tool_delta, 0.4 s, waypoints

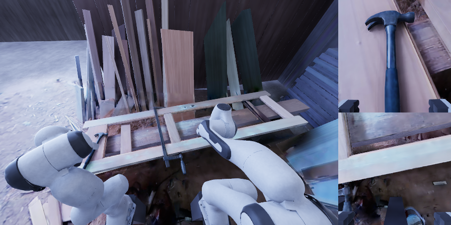R 275 744 471, -1 100 2, 100 1 3, 77. L -618 897 464, 3 96 29, 100 -1 -6, 69. Camera 1059, 0 74 68, 100 1 0

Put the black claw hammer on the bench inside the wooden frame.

R500500500500500500501 L502496550501500499490
